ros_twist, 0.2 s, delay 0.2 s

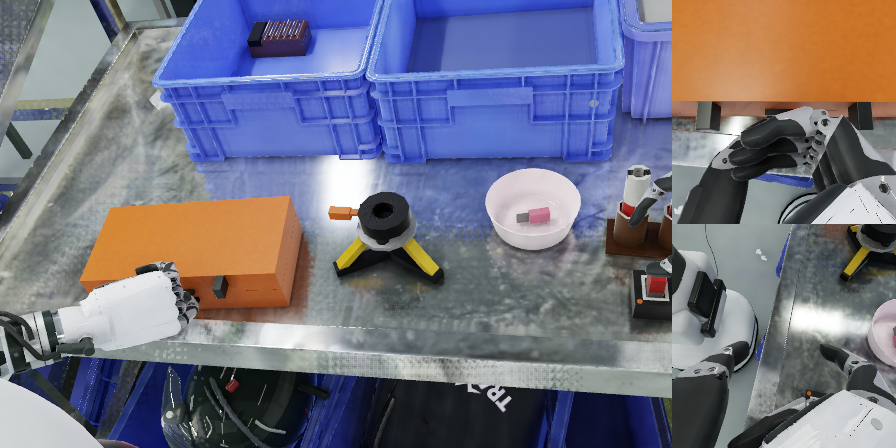R 450 -322 177, -7 70 -71, 100 10 0, 51, tips 14 91 191, 13 168 202, -3 112 149, -21 118 147, -39 122 154. L 498 216 55, 54 0 -84, 0 -100 0, 22, tips 74 112 180, 67 160 185, 66 116 142, 83 113 134, 100 129 128. Camera 3 -176 721, 66 21 -72, 10 -98 -19

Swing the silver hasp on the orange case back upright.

right_twist: {linear: {x: 0.000, y: 0.000, z: 0.000}, angular: {x: 0.00, y: 0.00, z: 0.00}}
right_gripper: {position: 0.057}
right_thumb: {thumb_x: 0.000, thumb_y: 0.000, thumb_z: 0.000}
right_index: {index_x: 0.000, index_y: 0.000, index_z: 0.000}
right_middle: {middle_x: 0.000, middle_y: 0.000, middle_z: 0.000}
right_ring: {ring_x: 0.000, ring_y: 0.000, ring_z: 0.000}
right_little: {little_x: 0.000, little_y: 0.000, little_z: 0.000}
left_twist: {linear: {x: 0.013, y: 0.000, z: 0.005}, angular: {x: -0.01, y: 0.33, z: 0.01}}
left_gripper: {position: 0.000}
left_thumb: {thumb_x: 0.000, thumb_y: 0.000, thumb_z: 0.000}
left_index: {index_x: 0.000, index_y: 0.000, index_z: 0.000}
left_middle: {middle_x: 0.000, middle_y: 0.000, middle_z: 0.000}
left_ring: {ring_x: 0.000, ring_y: 0.000, ring_z: 0.000}
left_little: {little_x: 0.000, little_y: 0.000, little_z: 0.000}
